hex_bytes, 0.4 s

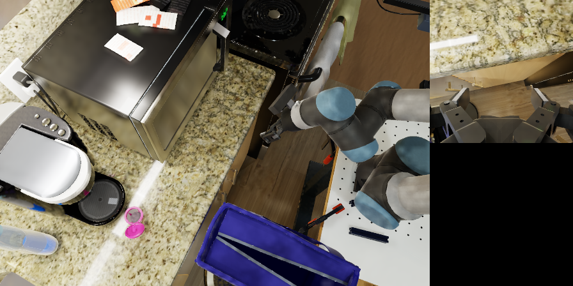R 178 825 425, -35 90 27, 62 0 79, 85. Camera 1310, 0 91 40, 100 0 0

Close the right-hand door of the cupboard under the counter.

done
